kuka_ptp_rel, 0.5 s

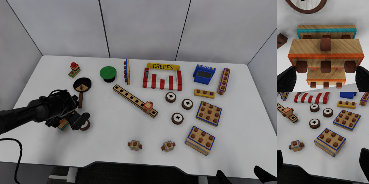R joints 2 -1 -26 11 64 -5, 103 -263 227, 82 21 -53, 19 -98 -10, 99. L joints -18 93 -46 44 47 71, 305 325 85, 26 44 -86, -87 49 -1, 77. Camera 20 -8 695, 56 4 -83, 7 -100 0

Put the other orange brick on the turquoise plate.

L: PTP_REL {A1 0.25, A2 0.32, A3 0.78, A4 0.75, A5 -0.86, A6 -0.84}
L: GRIP(36.2)
